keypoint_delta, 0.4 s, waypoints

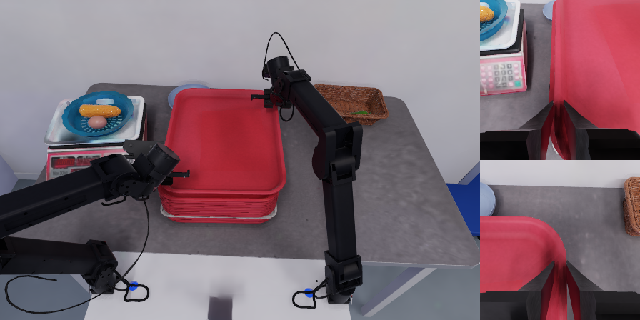R 145 662 825, 0 77 63, 100 0 0, 15. L -187 658 524, -1 66 75, 100 1 0, 12. Camera 840, 3 76 65, 100 -4 0

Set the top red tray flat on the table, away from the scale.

R639484461520500500490500499 L625485474495499500519499501
